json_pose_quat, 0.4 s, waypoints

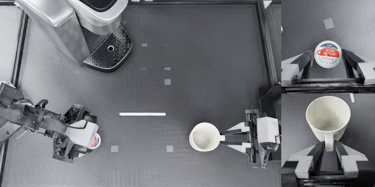R -80 -232 67, 5 81 -58, 100 -7 -1, 16. L -85 146 50, -12 -46 -88, -97 26 0, 49. Camera -169 0 794, 29 1 -96, 1 -100 0
{"right": {"position": [-0.080, -0.232, 0.067], "rotation": [0.316, -0.651, -0.605, -0.332], "gripper": 0.016}, "left": {"position": [-0.085, 0.146, 0.050], "rotation": [0.193, 0.589, -0.771, 0.149], "gripper": 0.049}}

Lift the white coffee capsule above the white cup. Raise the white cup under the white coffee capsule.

{"right": {"position": [-0.105, -0.170, 0.128], "rotation": [0.317, -0.648, -0.608, -0.332], "gripper": 0.000}, "left": {"position": [-0.090, 0.130, 0.187], "rotation": [0.190, 0.589, -0.772, 0.147], "gripper": 0.033}}
